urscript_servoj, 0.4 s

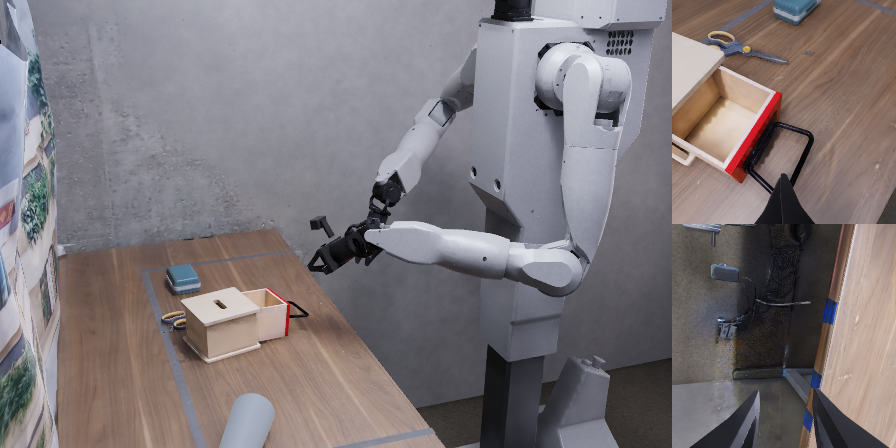R joints 10 -61 34 119 33 -31 42, 368 -257 98, 38 14 -92, 91 12 40, 34. L joints 8 10 -30 -96 -1 41 23, 574 -80 179, 54 -61 -58, -75 -66 0, 0. Torso joints -66. Base. Head 0 55. Camera 1080 1600 936, -30 -89 -34, -95 32 0
servoj([0.1766, -1.0594, 0.5962, 2.0787, 0.5806, -0.5455, 0.7339]) # right
rq_move(159) # right
servoj([0.1335, 0.1751, -0.5280, -1.6731, -0.0235, 0.7075, 0.4030]) # left
rq_move(255) # left
set_torso([-0.066])
set_base([0.000, 0.000, 0.0000])
set_head([0.0000, 0.9565])

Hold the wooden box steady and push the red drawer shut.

rq_move(157) # right
set_base([0.014, 0.015, 0.0000])
